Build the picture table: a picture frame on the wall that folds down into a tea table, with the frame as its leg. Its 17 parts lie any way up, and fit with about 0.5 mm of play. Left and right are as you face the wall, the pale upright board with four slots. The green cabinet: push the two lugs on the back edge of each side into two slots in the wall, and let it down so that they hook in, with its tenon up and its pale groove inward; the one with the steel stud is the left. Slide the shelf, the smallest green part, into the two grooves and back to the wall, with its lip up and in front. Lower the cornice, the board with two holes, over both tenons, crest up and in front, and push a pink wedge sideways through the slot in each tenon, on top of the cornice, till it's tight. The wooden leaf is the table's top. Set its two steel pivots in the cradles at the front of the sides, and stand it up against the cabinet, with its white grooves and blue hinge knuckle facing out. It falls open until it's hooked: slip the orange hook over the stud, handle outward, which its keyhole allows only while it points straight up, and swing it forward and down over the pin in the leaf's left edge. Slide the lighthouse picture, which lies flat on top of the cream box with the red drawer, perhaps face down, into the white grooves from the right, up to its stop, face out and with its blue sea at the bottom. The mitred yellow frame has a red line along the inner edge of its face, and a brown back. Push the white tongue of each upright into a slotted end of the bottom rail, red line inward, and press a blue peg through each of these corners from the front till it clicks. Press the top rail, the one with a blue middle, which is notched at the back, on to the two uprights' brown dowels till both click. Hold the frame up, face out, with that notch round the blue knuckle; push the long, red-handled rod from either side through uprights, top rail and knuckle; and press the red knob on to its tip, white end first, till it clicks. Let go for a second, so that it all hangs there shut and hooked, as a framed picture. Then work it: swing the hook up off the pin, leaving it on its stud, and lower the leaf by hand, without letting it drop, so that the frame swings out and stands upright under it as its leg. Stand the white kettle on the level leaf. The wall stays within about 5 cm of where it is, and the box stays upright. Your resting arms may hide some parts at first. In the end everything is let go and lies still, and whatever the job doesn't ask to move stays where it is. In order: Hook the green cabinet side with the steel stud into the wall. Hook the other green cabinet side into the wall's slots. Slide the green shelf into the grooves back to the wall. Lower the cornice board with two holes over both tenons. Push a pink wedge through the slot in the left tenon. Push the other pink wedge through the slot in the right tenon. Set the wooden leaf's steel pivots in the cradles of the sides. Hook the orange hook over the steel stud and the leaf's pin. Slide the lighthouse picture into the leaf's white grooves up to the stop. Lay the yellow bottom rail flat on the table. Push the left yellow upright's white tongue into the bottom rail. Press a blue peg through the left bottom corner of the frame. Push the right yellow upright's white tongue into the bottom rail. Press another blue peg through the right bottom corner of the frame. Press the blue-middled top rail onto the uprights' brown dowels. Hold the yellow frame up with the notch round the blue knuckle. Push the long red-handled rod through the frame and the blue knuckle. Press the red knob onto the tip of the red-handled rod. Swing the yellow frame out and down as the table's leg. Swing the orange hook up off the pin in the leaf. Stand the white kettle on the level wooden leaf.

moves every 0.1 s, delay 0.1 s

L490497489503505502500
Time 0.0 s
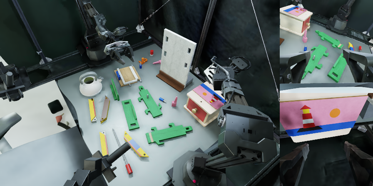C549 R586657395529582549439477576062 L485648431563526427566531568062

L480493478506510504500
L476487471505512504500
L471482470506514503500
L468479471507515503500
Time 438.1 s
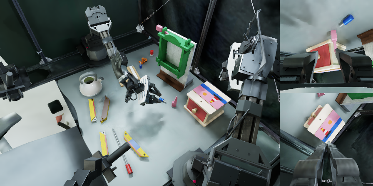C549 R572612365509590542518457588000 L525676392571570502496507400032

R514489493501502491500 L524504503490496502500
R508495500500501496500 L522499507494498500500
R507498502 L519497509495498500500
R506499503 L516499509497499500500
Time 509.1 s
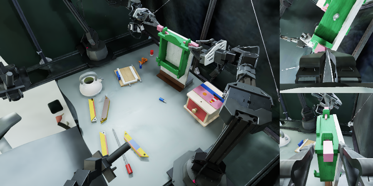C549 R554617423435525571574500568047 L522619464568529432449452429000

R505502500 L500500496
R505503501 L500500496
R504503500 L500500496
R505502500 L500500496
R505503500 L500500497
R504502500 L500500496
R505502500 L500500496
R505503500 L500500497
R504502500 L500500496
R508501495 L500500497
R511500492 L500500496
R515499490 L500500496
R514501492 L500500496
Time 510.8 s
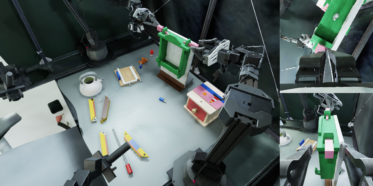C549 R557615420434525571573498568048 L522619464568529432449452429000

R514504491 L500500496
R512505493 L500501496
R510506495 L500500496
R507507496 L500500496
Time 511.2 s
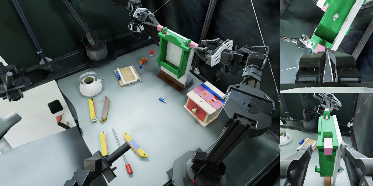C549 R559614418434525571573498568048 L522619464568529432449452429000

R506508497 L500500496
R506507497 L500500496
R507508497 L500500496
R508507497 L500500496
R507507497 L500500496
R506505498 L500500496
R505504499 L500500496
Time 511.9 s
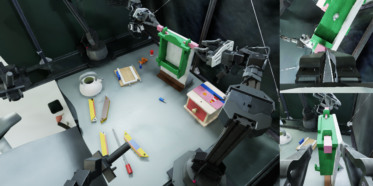C549 R559614418435525571573498568048 L522619464568529432449452429000

R504504498 L500500496
R504504498 L500500496
R505505499 L500500497
R504505498 L500500496
R505505499 L500500496
R505505499 L500500497
R505505499 L500500496
R505505499 L500500496
R504504499 L500500496
R505504499 L500500497
R504504499 L500500496
R503504499 L500500496
R504504499 L500500496
R507501493499500503493 L500500496
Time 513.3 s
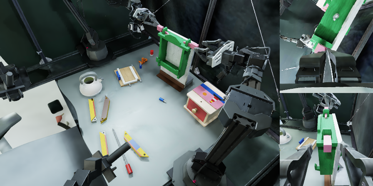C549 R560615418435526571574499568048 L522619464568529432449452428000

R511499489498500505493 L500500496
R511498489498500505500 L500500496
R507501492496501510488 L500500497
R503504495494502515488 L500500496
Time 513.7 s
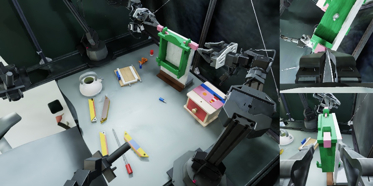C549 R563614415433523571574505567037 L522619464568529432449452428000

R503507497493502519481 L500500496
R505508499493502521487 L500500496
R506509499493502521484 L500500497
R507509499492503522490 L500500496
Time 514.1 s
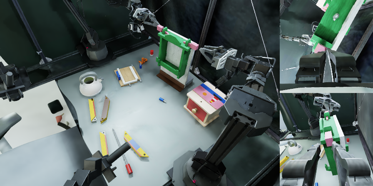C549 R563615414430513571571527565014 L522619464568529432449452428000

R508510499492503522486 L500500496
R508510499492503522491 L500500496
R506508499495501514500 L500501496
R504505500497501507500 L500499496
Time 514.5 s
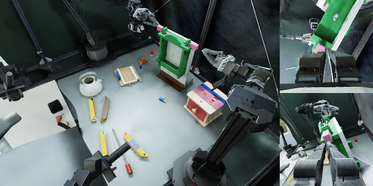C549 R565617413430503572564547560000 L522619464568529432449452428000

R503505500498500503500 L500500496
R503504500 L500500496
R502504500 L500500496
R503505501 L500500497
R503505501 L500500496
R502504500 L500500496
R502505500 L500500496
R502504500 L500500496
R503504501 L500500496
R502504500 L500500496
R502504500 L500500496
R502504500 L500500496
R498504505 L500500496
R495505509 L500500496
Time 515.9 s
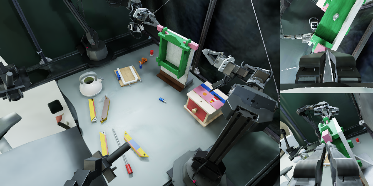C549 R565617413431502572564548560000 L522619464568529432449452428000

R492503510 L500500496
R490501510 L500500497
R491501509 L500500496
R492501509 L500500496
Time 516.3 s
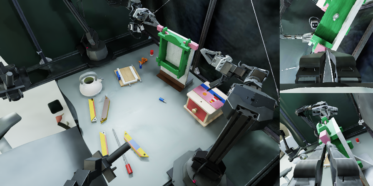C549 R563618416431503572564550559000 L522619464568529432449452428000

R494499507 L500500497
R494499507 L500500496
R494498508 L500500496
R495498507 L500500496
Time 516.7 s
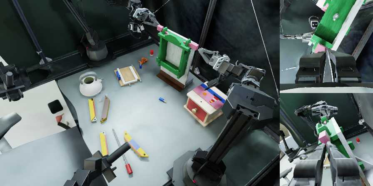C549 R562619418431503573564550558000 L522619464568529432449452428000

R497498505 L500500496
R498498504 L500500496
R498498503 L500500496
R498498503 L500500496
R498497503 L500500496
R498497503 L500500496
R498497503 L500500496
R499498503 L500501496
R498497503 L500501496
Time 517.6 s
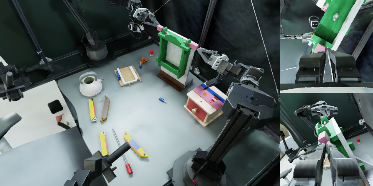C549 R561619418431503572564550559000 L522619464568529432449452428000

R498498502 L500500496
R499499502 L500500496
R499498502 L500500496
R499498502 L500500497
R499499502 L500500496
R499499501 L500500496
R498499501 L500500496
R499498502 L500500496
R499499502 L500500496
L500500496
R499499501 L500500496
R498499501 L500500496
R497499502 L500500495
R495500503 L501498493
R492500503 L501498491
R492501503 L501497489
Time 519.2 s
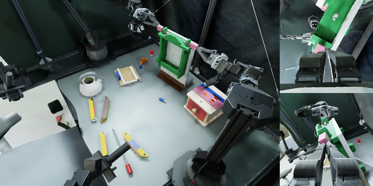C549 R560618419431502573564550559000 L522619464568529433449453428000

R490501502 L501496487
R488501502 L498495485
R488501501 L496495484499503500500
R487501500 L495496482499504501500
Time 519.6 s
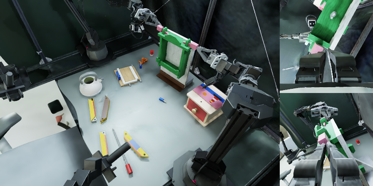C549 R561618420432502573564550558000 L524619464570530435451453426000

R488500500 L495495483499504500500
R487501500 L494496484499505500500
R487500500 L493496484499505500500
R487501500 L492497484498505500500
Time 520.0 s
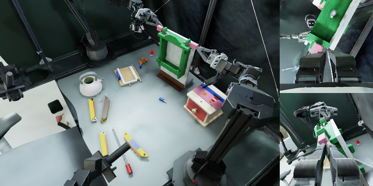C549 R561618420432502574564550558000 L525619464570531435451454426000

R487500500 L492495484498505500500
R487500500 L492496484498505500500
R487501500 L492496485498505500500
R487501499 L492496485499505500500
R487502500 L492496485499505500500
R487500500 L492497485499505500500
R487501500 L492496485498504500500
R487500500 L492497485498505500500
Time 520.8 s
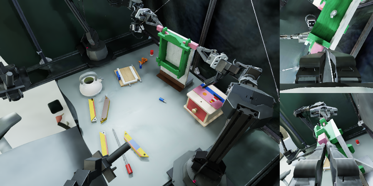C549 R561618420433502574565550558000 L525619463570531435451454426000

R487500500 L492496485498504500500
R487501500 L492496485498504500500
R487500500 L493497485498504500500
R487501499 L492496485498505500500
R488501500 L492497485498505500500
R488501500 L492496485498505500500
R488501500 L492496485499505500500
R488501500 L491497485499505500500
R487501500 L493498484499505500500
R487501502 L495498483498504500500
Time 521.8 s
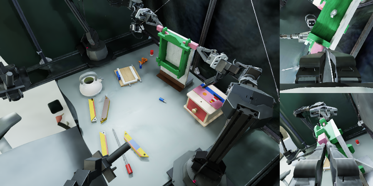C549 R561618420433502574565550558000 L525619463570530435451454426000

R485501502 L496498481498505500500
R484501503 L497498481499505500500
R484500502 L495496480499505500500
R484501502 L493497481499505500500
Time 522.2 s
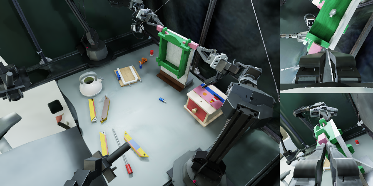C549 R561618420433502574565550557000 L526619463570531436452453426000

R483501502 L492497481499506500500
R483501502 L491497481498506500500
R483501502499497500500 L491496481498506500500
R484501502 L491497482498506500500
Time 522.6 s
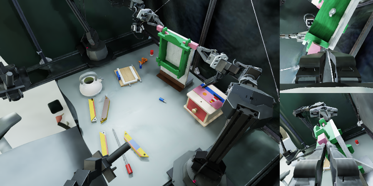C549 R561618420433502574565550557000 L526619463570531436452453426000

R484501502500497500500 L491496481499506500500
R483501501500497500500 L490497482499506500500
R483501501500496500500 L491497481499506500500
R484501502500496500500 L491497482498506500500
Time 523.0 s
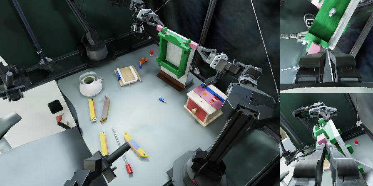C549 R561618420434503575566550556000 L526619463570531436452453426000

R483501501500496500500 L491497481498506500500
R483501501499496500500 L491496482498506500500
R483501502499496500500 L491496482498506500500
R482501501500496500500 L490497482499506500500
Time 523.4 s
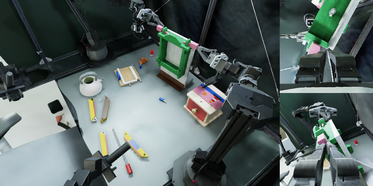C549 R561618420434503575566550556000 L527619463570531436452453426000

R483501501500496500500 L490497482499506500500
R483501501500496500500 L491496482499505500500
R483501502500496500500 L491496482499506500500
R483501501500496500500 L490497481498506500500
R483500501500496500500 L490497482498506500500
R483501501499496500500 L490496482498506500500
R483501501499496500500 L490497482498506500500
R482502501499496500500 L490497482498506500500
R482501501500496500500 L490497482498506500500
R483501501500496500500 L490497482498506500500
R483500502500496500500 L490497482498505500500
R483501501500496501500 L490496482498505500500
R483502501500496500500 L490497482498505500500
R482501501500496500500 L490496482498506500500
R482501501500496500500 L490498482498506500500
R483501501499496501500 L490497482498506500500
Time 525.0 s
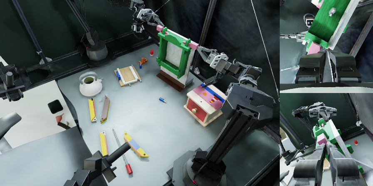C549 R561618420434503575566550556000 L527619463570530436452453426000

R500500500500500500500 L500500500500500500500
hold
L499501498
L499499498
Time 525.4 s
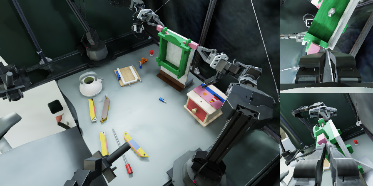C549 R561618420434503575566550556000 L527619463570531436452454425000

L499498498
R498499500 L498498498
L498498498
R498500500 L498498498
L498497498
L498498498
R498501500 L498497498
L498497498
L498497498
L498497498
L499497498
L498498498
L498498498
L498497498
R503500496 L494496502
R505500492 L491494505
R508500490 L489494507
R509500491 L492497506
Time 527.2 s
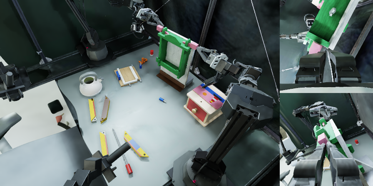C549 R560618419432502574565550558000 L525618464570530435451454426000

R513500492 L493499506
R514500492 L492499506
R515499491 L492499507
R515500491 L492499507
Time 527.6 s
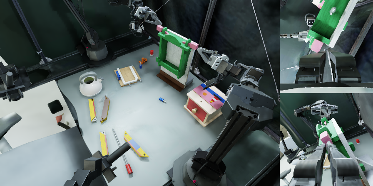C549 R561618417432502573565550558000 L523617466570530435451455426000

R515501490 L492499507
R513500492 L493500505
R511500495 L496501503
R510500497 L497501502
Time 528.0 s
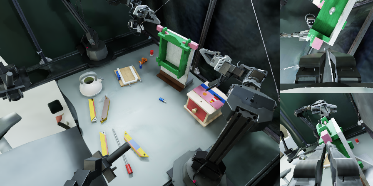C549 R563618415432502573565549558000 L522616467570530435451455426000

R509501497 L498502501
R509500497 L498502501
R509500497 L498502501
R509501497 L498502501
R509501497 L498502501
R509501497 L498501501
R509501497 L498502502
R509500497 L498502501
R507500498 L498502501
R504500499 L498502501
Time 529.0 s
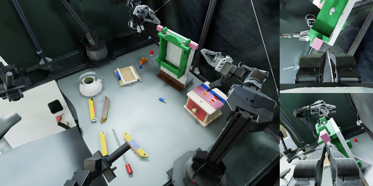C549 R565618415433503574566549557000 L522616467570530435451455426000

R502501499 L498502501
R503501499 L498501501
R502500500 L498502501
R502500500 L498502501
R503500499 L498502501
R503500500 L498502501
R503500500 L498502501
R502500500 L498500501
R502500499
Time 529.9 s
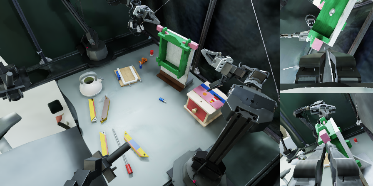C549 R565618415433503574565549557000 L521617467570531435451454426000

R502500500
R502499500
R503500500
R503500500 L498500502
R502500499 L496499504
R502500499 L495497504
